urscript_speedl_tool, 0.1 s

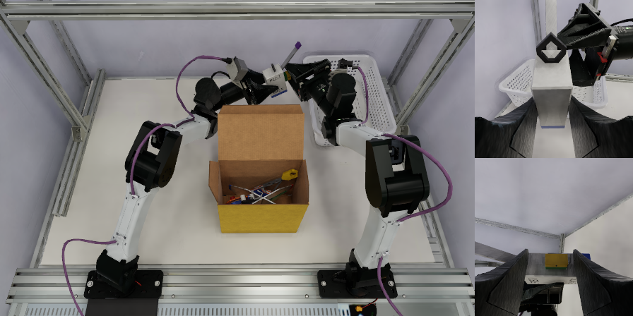R 147 698 706, -42 0 91, 26 96 12, 56. L 95 718 688, 91 -29 29, 32 3 -95, 34. Camera 954, -1 86 51, 100 1 0

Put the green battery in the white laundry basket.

speedl(in_tool([0.002, 0.002, -0.002, 0.00, 0.00, 0.00]), a=5) # right
rq_move(84) # right
speedl(in_tool([0.000, 0.000, 0.000, 0.00, 0.00, 0.00]), a=5) # left
rq_move(255) # left
